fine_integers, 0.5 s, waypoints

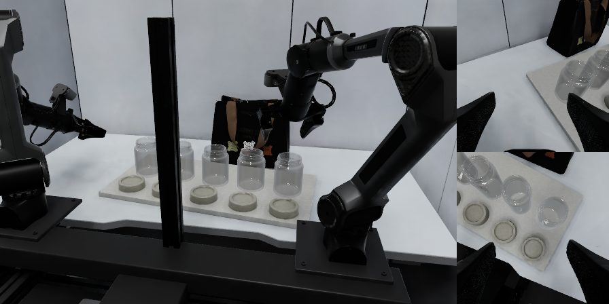R 234 -188 211, 47 21 -86, 40 -92 0, 89. L 358 349 149, 72 -55 -43, -60 -80 1, 93. Camera -576 -188 487, 92 14 -38, 16 -99 1
23400,-18769,21093,-28639,-5892,-7972,8876,35821,34925,14867,22805,-7479,14257,9311

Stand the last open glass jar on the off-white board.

23301,-19094,21294,-28684,-5800,-7931,8864,35837,34920,14864,22812,-7462,14254,9326
